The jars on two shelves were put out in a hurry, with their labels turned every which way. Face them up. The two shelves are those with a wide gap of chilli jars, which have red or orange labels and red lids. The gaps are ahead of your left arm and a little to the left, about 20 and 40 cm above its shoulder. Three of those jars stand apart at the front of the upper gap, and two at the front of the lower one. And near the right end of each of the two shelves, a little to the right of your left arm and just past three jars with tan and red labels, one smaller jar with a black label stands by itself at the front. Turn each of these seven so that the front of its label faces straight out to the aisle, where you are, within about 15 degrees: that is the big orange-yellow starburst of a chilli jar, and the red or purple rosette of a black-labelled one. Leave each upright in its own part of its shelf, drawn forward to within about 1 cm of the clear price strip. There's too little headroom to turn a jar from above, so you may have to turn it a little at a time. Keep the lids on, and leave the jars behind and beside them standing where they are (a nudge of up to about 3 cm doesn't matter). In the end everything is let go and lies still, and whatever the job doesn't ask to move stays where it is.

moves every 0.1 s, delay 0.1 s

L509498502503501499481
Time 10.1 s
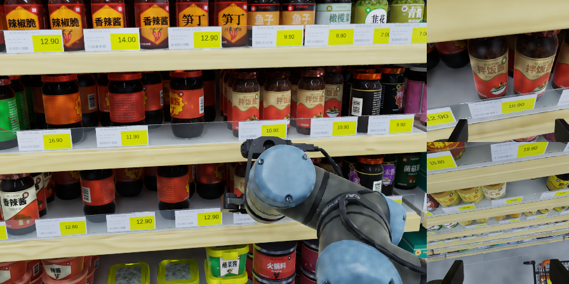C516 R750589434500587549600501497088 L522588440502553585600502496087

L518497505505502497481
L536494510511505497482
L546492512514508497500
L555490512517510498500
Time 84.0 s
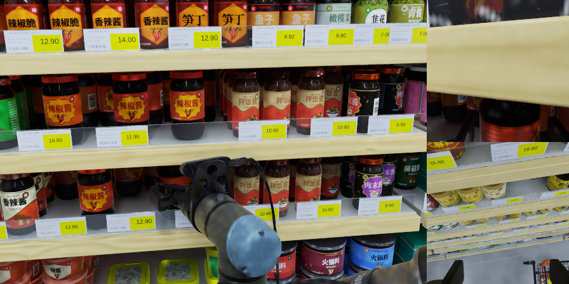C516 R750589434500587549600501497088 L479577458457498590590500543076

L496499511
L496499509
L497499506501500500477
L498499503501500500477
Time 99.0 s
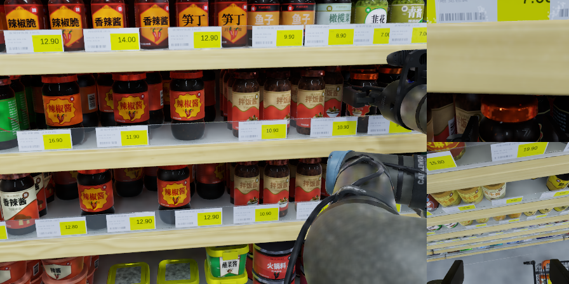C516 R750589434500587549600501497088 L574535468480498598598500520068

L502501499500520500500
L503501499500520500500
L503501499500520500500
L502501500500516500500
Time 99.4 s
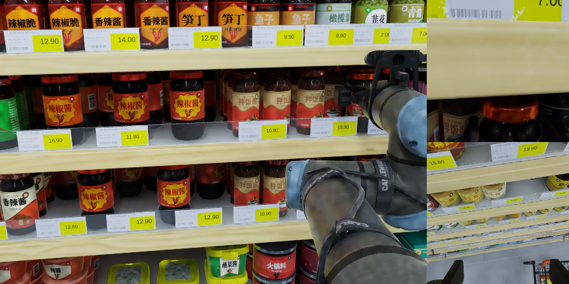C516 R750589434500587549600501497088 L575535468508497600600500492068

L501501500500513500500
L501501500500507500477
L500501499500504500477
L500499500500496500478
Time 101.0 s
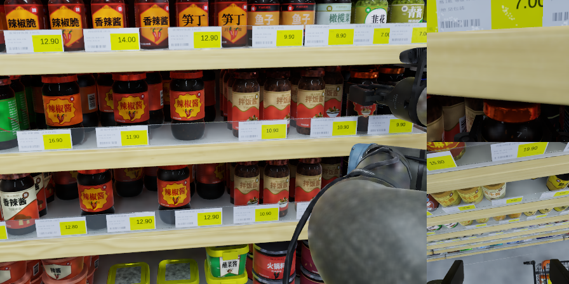C516 R750589434500587549600501497088 L573534467462498592592500538059

L499501499500490500490
L499503500500493500490
L500502500500496500490
L500501500500498500514
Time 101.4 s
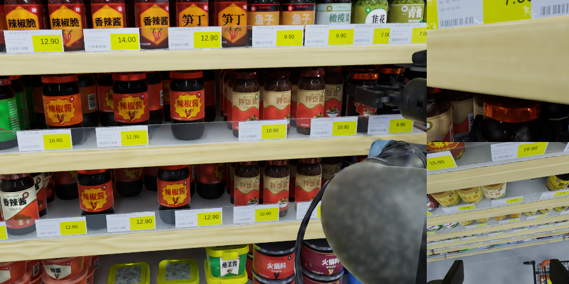C516 R750589434500587549600501497088 L572534467450497586586500550059

L500501500500499500510
L500501500500499500510
hold
hold
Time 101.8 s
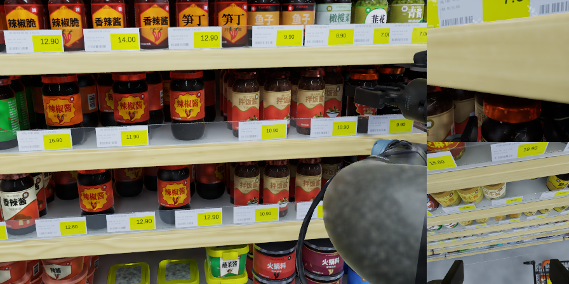C516 R750589434500587549600501497088 L572535467448498585585500552069

hold
hold
L504500493
L508501486
L515501473
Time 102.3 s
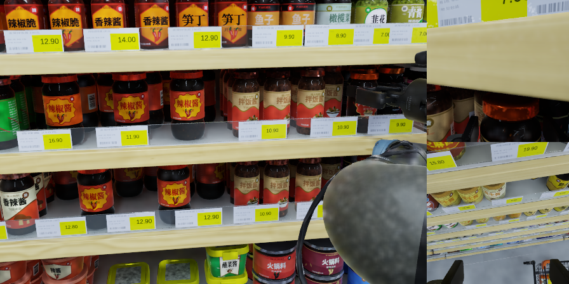C516 R750589434500587549600501497088 L573535466448498586586500552068

L519500465
L520499464
L517500469
L511500479
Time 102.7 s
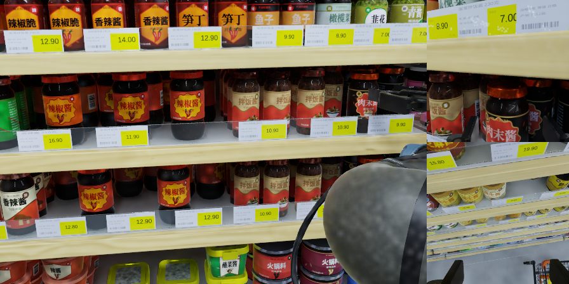C516 R750589434500587549600501497088 L580535455448498586586500552068

L508500485
L503500494
L501500497
hold
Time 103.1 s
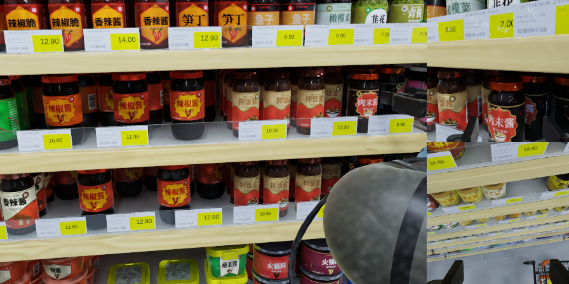C516 R750589434500587549600501497088 L583535450448498586586500552068

hold
hold
hold
hold
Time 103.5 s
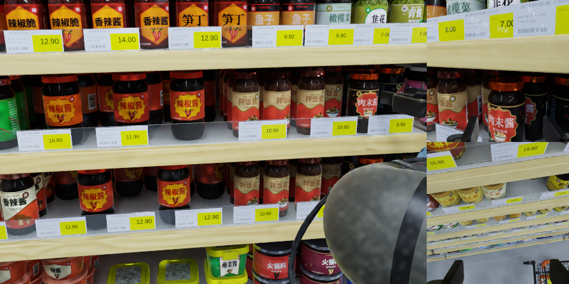C516 R750589434500587549600501497088 L583535450448498586586500552068

hold
hold
hold
hold
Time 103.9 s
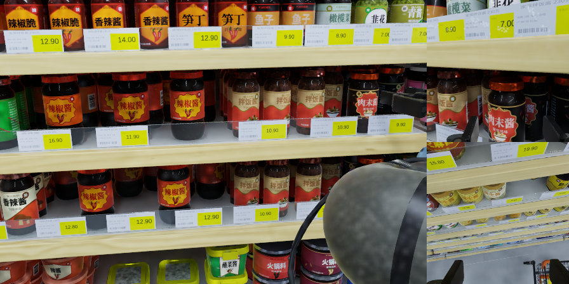C516 R750589434500587549600501497088 L583535450448498586586500552068

hold
hold
hold
hold
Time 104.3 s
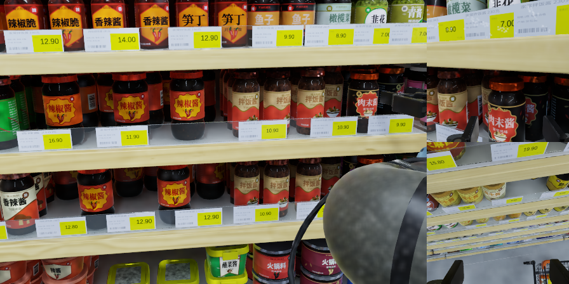C516 R750589434500587549600501497088 L583535450448498586586500552068

done
